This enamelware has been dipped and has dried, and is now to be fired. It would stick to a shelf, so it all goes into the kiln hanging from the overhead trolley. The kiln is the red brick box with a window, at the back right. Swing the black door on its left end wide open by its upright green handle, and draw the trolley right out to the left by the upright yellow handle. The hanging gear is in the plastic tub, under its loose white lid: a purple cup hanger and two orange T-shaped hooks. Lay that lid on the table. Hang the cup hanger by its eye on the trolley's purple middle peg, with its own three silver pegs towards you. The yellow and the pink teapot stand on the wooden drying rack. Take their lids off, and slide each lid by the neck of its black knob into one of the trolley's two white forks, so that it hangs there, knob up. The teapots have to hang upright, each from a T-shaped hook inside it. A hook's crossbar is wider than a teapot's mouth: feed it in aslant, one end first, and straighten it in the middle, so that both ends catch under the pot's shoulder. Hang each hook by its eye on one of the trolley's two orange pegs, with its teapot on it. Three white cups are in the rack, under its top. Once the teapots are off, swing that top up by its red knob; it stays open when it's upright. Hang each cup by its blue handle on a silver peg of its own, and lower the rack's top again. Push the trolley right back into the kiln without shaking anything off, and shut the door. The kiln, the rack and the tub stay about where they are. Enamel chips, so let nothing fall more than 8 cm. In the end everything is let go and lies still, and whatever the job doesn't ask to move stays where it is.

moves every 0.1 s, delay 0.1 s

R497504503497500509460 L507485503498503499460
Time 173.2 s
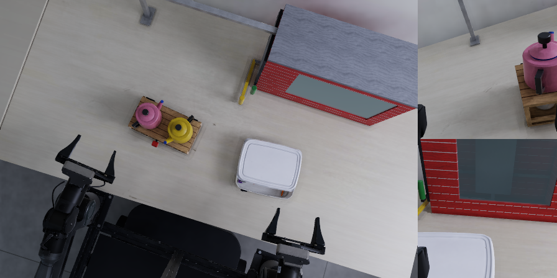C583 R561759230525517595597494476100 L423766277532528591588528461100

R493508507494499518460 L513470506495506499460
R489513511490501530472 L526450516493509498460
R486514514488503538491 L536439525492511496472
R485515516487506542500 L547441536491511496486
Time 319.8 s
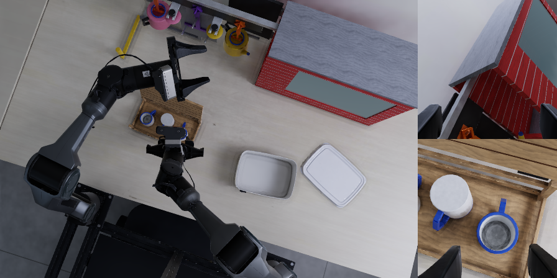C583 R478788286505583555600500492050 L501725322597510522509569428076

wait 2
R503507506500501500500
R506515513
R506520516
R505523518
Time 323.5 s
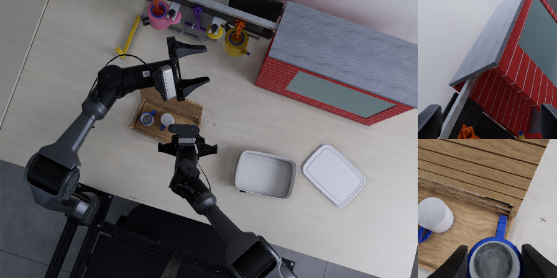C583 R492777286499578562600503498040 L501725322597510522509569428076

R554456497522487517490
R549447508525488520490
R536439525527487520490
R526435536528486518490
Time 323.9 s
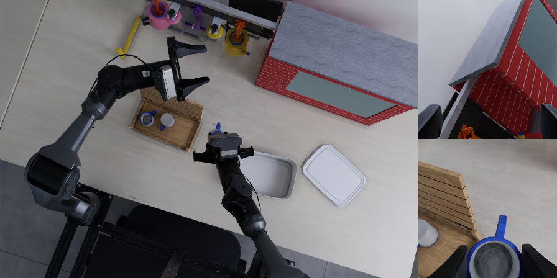C583 R512762288477557579597521513040 L501725322597510522509569428076

R517434543527483515490
R514432546526481513490
R512433547525478509490
R512436546525476507490
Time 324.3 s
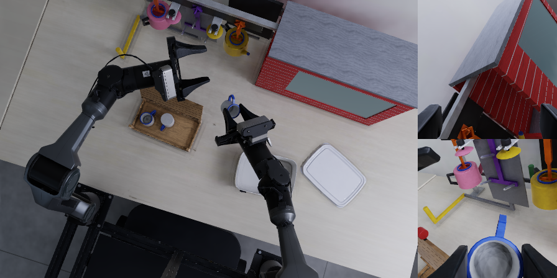C583 R519741304456528585589527537040 L501725322597510522509569428076

R501449540519479504490
R490460535514483502490
R482475528508490501490
R478483523503495501490
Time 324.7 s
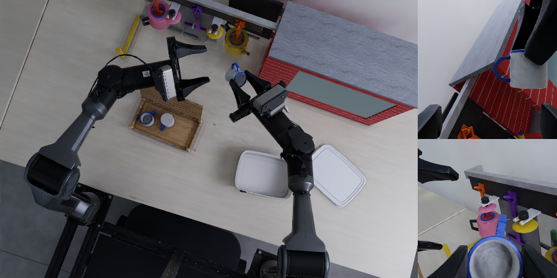C583 R520728317441513580580521556040 L501725322597510522509569428076

R483490513501497502490
R490494506
R497497502
R499497501
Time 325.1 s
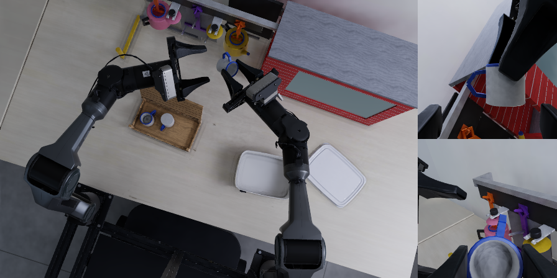C583 R515726321438511578578521559040 L501725322597510522509569428076

R499497501
R499497501
R500497501
R500497500
R499497500
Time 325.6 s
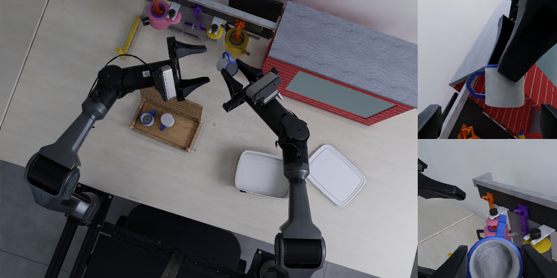C583 R515725321438511578578521559040 L501725322597510522509569428076

hold
hold
hold
hold
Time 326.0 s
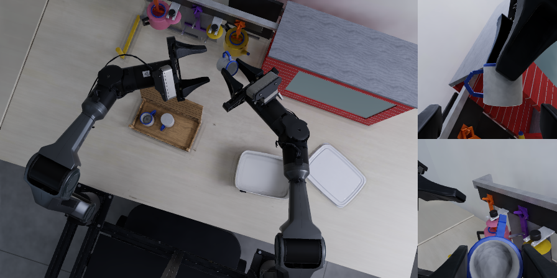C583 R515725321438510578578521559040 L501725322597510522509569428076

hold
L509501501
L519501501
L526502504
L532499504
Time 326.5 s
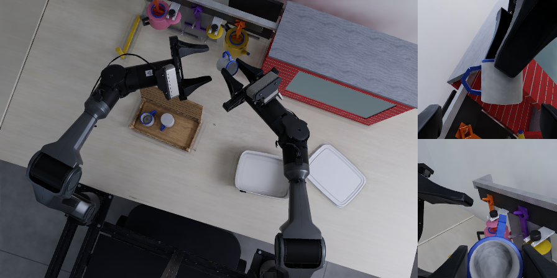C583 R515725321438510578578521559040 L504727323597511523509569428076

L530498504
L527497504
L518496502
L510495500
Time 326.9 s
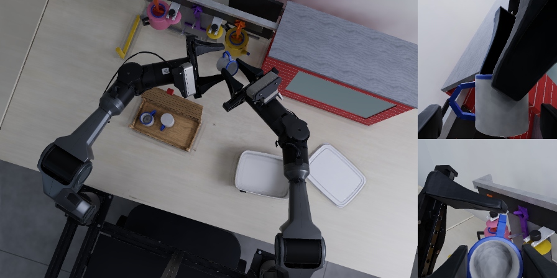C583 R515725321438510578578521559040 L513729325597512523508570429076

L505494499
L503493499
L503493498
L503494498
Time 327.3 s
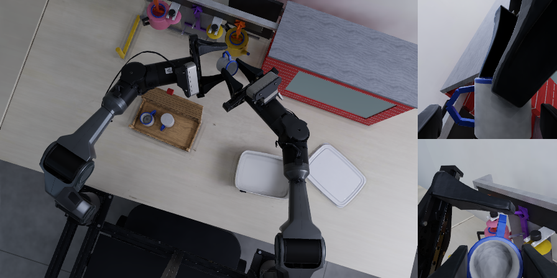C583 R515725321438510578578521559040 L513728325597511523509570429076

L503495498
L502497499
hold
hold
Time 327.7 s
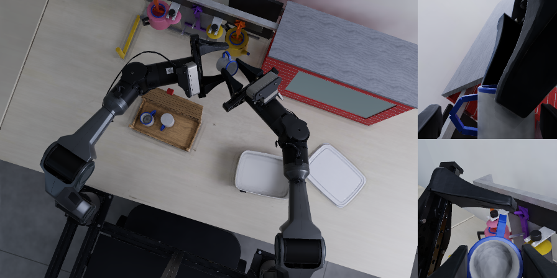C583 R515725321438510578578521559040 L514727324597510523509569429076

hold
hold
L500500500500499500475
L500500500500499500475
L499500500500499500488
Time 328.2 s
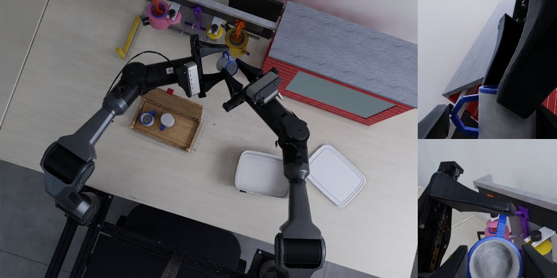C583 R515725321438510578578521559040 L514727325597510523510569428060

L499500500501500500493
L499500500501500500493
L499500500500500500493
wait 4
R500500500500500500514
R500500500500500500512
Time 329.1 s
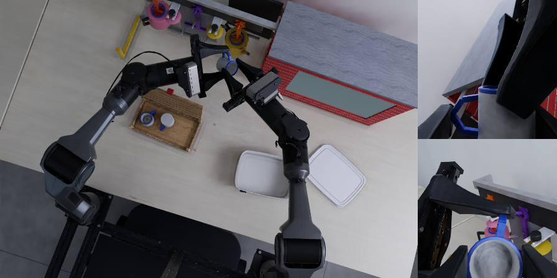C583 R515725321438510578578521559043 L514727325597510523510569428060

R500501500500500500508
hold
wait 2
R511500490
R520499481500501500500
